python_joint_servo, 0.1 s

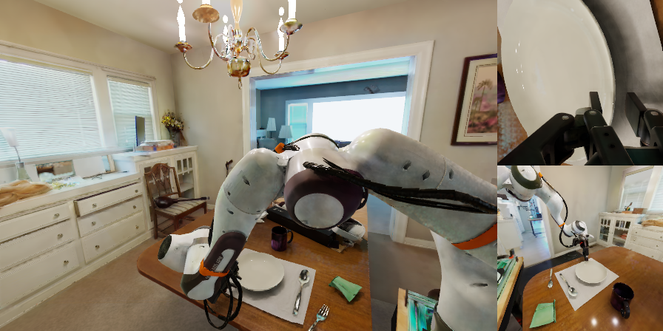R joints 36 58 -23 -88 -19 118 43, 592 33 39, -18 -68 -71, 14 70 -70, 28. Camera 147 516 627, 60 -77 -21, -79 -61 -1
arm.servo_j([0.621, 1.012, -0.402, -1.545, -0.335, 2.058, 0.752])
arm.gripper.move(0.028)

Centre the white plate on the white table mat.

arm.servo_j([0.625, 1.019, -0.411, -1.570, -0.345, 2.105, 0.781])
